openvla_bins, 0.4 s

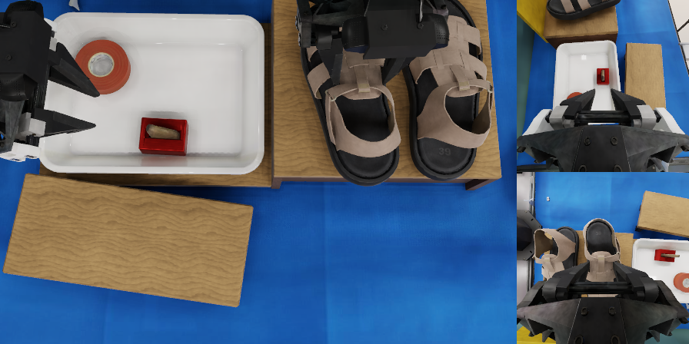R 118 -111 644, 2 64 77, -100 5 -2, 48. L -201 -75 652, 64 19 74, -5 98 -21, 34. Camera 777, 2 -21 -98

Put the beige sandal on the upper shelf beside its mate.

132 126 136 130 128 128 146 128 128 128 128 128 128 136
